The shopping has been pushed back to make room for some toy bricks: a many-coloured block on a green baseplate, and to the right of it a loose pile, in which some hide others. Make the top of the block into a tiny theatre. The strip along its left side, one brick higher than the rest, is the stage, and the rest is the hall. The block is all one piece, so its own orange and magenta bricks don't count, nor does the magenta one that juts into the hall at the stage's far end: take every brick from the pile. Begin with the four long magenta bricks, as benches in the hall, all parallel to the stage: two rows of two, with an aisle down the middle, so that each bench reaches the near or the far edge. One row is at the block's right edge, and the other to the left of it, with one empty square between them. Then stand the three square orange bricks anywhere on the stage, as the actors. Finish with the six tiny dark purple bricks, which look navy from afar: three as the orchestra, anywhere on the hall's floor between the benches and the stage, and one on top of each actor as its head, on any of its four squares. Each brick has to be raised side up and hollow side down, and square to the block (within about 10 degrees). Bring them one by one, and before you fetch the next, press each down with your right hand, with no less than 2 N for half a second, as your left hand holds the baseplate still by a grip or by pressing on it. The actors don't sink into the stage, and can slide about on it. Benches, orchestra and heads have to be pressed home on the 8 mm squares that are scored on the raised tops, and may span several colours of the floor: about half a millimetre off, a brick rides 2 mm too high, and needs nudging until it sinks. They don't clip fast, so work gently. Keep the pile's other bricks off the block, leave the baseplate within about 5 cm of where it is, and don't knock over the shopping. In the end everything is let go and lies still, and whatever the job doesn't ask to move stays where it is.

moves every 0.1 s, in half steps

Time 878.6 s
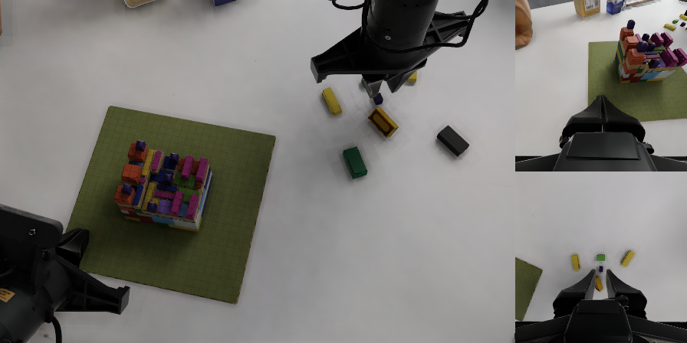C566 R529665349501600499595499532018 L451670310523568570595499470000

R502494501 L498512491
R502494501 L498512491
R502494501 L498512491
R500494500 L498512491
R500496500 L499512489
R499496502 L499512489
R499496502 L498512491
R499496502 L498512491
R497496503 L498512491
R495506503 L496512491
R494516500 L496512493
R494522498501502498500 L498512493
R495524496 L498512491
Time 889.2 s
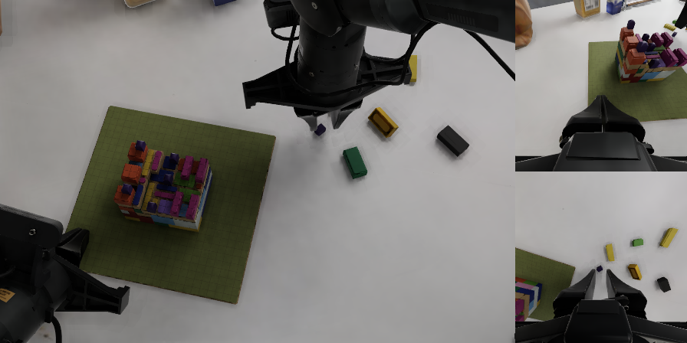C566 R513666339502600498598498518018 L451670310523568570595499470000

R499498498498450499500 L498512491
R499498498498450499500 L498512493
R497498497498450499500 L498512491
R499498498499450498500 L498512491
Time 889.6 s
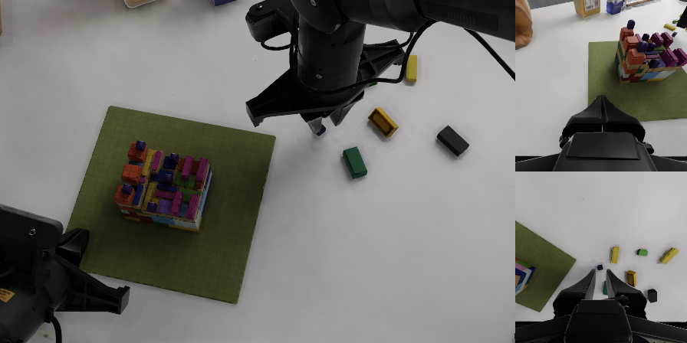C566 R513665338503600497590499544018 L451670310523568570595499470000

R499498498499450498500 L498512491
R499498498499450498500 L498512491
R497500497499450498500 L498512491
R497500497499450498500 L496512491
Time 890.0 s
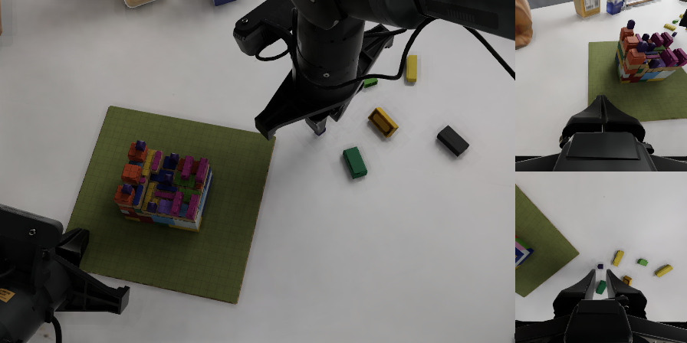C566 R513664338504600497577499563018 L451670310523568570595499470000

R497500497499450498500 L496512491
R499500498499448498500 L498512491
R499502498501448498500 L498512491
R499502498501448496500 L498512491
